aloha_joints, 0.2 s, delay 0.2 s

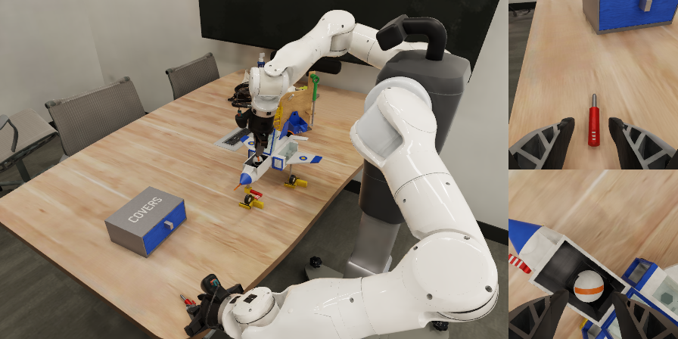R joints 13 -75 -19 -96 165 46 -72, 397 6 187, 19 -9 -98, 59 -78 19, 41. L joints 152 -41 -125 -95 -47 -1 -28, 287 488 48, 80 -19 -58, -23 -97 0, 31. Camera -65 823 744, 42 -71 -56, -86 -51 0
[2.654, -0.708, -2.174, -1.655, -0.827, -0.014, -0.485, 0.37, 0.235, -1.313, -0.324, -1.681, 2.882, 0.799, -1.259, 0.50]

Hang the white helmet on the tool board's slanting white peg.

[2.654, -0.708, -2.174, -1.655, -0.827, -0.014, -0.485, 0.38, 0.203, -1.315, -0.336, -1.668, 2.833, 0.795, -1.238, 0.50]
